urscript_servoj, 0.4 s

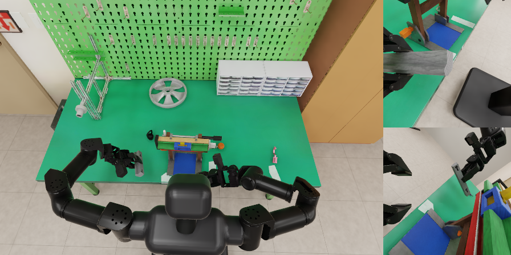R joints -54 -67 88 -128 -92 20 7, 311 -29 187, 13 88 -46, 72 -40 -56, 53. L joints -79 77 -101 -88 -13 -51 -36, 393 309 166, 8 -54 -84, -45 73 -51, 37. Camera -151 -29 1428, 54 2 -84, 4 -100 0
servoj([-0.9492, -1.1780, 1.5308, -2.2273, -1.5984, 0.3474, 0.1191]) # right
rq_move(130) # right
servoj([-1.3706, 1.3428, -1.7703, -1.5375, -0.2326, -0.8967, -0.6359]) # left
rq_move(169) # left

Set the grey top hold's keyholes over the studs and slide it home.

rq_move(129) # right
servoj([-1.3247, 1.3152, -1.7975, -1.3515, -0.0062, -1.1491, -0.5492]) # left
rq_move(198) # left
